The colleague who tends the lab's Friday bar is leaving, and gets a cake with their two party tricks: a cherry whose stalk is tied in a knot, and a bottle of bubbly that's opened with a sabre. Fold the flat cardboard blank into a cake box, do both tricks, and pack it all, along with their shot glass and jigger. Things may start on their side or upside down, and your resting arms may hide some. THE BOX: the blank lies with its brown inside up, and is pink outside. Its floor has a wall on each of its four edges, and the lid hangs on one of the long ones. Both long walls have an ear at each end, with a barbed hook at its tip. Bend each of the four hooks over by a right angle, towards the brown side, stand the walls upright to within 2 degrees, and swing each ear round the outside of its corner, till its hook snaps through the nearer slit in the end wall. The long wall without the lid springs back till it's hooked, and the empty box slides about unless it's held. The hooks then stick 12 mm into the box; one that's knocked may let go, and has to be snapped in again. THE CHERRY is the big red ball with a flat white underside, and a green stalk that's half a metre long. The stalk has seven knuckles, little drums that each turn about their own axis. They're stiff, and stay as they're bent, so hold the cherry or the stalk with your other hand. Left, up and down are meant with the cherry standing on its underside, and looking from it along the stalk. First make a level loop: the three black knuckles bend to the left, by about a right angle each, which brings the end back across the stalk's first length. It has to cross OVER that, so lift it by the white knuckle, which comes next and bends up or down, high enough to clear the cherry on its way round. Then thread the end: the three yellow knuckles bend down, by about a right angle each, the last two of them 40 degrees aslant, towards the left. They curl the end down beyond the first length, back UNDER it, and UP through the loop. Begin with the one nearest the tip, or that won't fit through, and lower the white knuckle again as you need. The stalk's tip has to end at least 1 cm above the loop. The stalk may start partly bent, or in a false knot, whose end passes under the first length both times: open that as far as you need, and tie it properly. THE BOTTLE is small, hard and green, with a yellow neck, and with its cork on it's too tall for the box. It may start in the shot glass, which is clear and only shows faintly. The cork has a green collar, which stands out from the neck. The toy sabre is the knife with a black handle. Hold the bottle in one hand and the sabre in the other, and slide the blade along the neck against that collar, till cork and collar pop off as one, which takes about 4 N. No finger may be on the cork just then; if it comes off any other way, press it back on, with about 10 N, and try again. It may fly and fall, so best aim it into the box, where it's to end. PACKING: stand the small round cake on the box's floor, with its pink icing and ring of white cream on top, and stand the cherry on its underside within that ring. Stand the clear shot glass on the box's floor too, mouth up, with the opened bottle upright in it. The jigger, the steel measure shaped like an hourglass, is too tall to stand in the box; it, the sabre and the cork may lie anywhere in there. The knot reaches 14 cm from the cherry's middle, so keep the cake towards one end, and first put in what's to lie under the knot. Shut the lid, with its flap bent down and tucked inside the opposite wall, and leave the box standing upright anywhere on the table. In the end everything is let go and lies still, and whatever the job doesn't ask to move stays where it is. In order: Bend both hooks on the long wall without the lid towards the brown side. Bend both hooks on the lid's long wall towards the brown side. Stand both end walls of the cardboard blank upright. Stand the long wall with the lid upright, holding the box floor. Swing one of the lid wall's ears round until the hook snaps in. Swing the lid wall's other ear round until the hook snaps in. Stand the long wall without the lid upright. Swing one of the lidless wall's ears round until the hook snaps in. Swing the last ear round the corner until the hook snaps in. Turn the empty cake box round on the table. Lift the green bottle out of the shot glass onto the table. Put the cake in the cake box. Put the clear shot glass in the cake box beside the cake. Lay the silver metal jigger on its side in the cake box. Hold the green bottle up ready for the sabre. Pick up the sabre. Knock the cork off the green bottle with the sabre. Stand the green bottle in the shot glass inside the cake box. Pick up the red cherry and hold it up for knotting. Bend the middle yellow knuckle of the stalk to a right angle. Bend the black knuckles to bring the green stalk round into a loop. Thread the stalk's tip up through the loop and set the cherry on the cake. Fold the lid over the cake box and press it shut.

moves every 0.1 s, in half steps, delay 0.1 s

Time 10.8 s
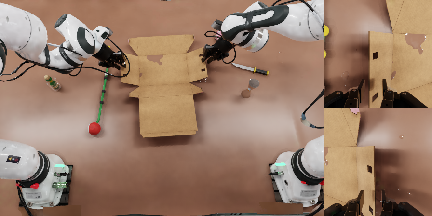C569 R554743405453588494588548506035e628609331 L453742398547588500588453506034e390602321

R502498500504502504500 L500502510506498496500
R502498500504502504500 L500502510506500496500
R502498500504502504500 L500502510504500496500
R502498500504502504500 L500502510504500496500
R502498500504502504500 L500502510504500496500
L500502508504500496500
R506500498 L500502508504500496500
R506502496 L500502508
